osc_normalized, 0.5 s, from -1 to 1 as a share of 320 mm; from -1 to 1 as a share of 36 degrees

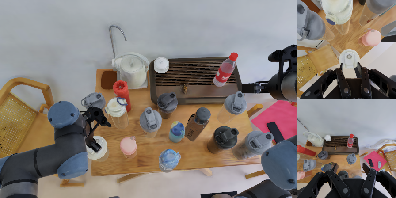R 371 -365 417, 49 -1 -87, 0 -100 1, 88. L 290 224 183, 0 0 -100, -70 -71 0, 55. Camera 63 13 997, 45 -3 -89, -7 -100 0

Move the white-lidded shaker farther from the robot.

[0.000, 0.000, 0.000, 0.000, 0.000, 0.000, -1.00, 0.002, 0.000, -0.050, 0.000, -0.002, 0.064, -0.26]
